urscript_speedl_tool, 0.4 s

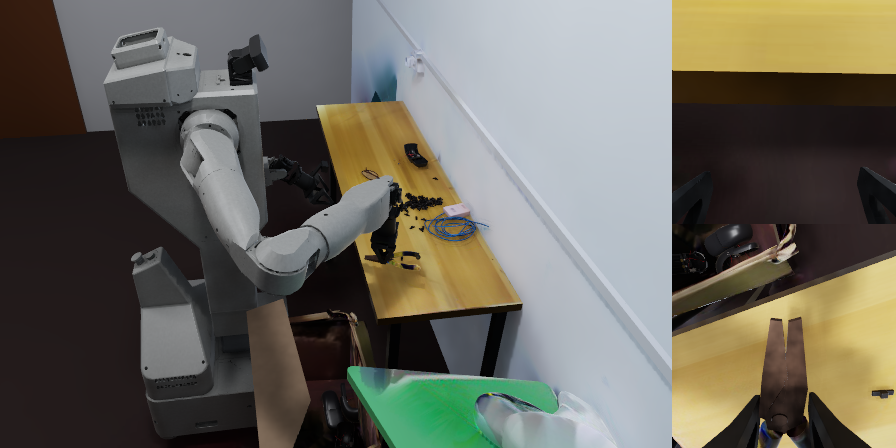R 134 1018 1323, 0 100 -1, 21 1 98, 30. L -30 1145 1858, 77 62 12, 16 0 -99, 89. Camera 1090, 0 56 83, 100 0 0

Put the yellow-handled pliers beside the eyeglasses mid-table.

speedl(in_tool([0.007, 0.189, -0.004, 0.00, 0.00, 0.18]), a=5) # right
rq_move(255) # right
speedl(in_tool([0.000, 0.000, 0.000, 0.00, 0.00, 0.00]), a=5) # left
rq_move(3) # left
